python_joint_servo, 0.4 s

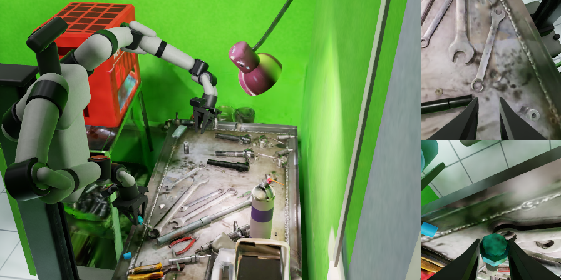R joints -44 66 -96 -140 -73 17 -68, 233 -98 66, 21 -5 -98, 40 92 3, 28. L joints -39 77 -50 -82 21 -38 -80, 353 330 142, -21 -56 -80, -94 35 0, 21. Camera 628 -1183 1077, -13 83 -54, 99 15 0
right.servo_j([-0.775, 1.152, -1.677, -2.446, -1.269, 0.300, -1.194])
right.gripper.move(0.028)
left.servo_j([-0.680, 1.342, -0.879, -1.435, 0.362, -0.668, -1.396])
left.gripper.move(0.021)

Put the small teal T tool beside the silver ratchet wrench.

right.servo_j([-0.821, 0.871, -1.465, -2.227, -1.080, 0.321, -1.211])
right.gripper.move(0.000)
left.gripper.move(0.022)
